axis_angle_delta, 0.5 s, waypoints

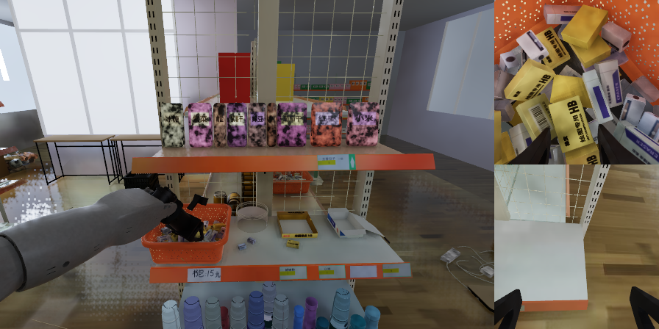R 607 -294 -441, 80 -10 -59, -1 -99 15, 89. L 829 228 43, 46 -31 -83, -59 -80 -3, 39. Base. Camera 142 61 517, 95 0 -31, 0 -100 0

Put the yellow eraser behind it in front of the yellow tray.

right position: 0.0 0.0 0.1; rotation: 0.55 -0.61 0.57 0.3
left position: 0.2 0.0 0.2; rotation: -0.92 -0.35 0.17 0.6; gripper: 1.5
base: 0.0 0.0 0.0
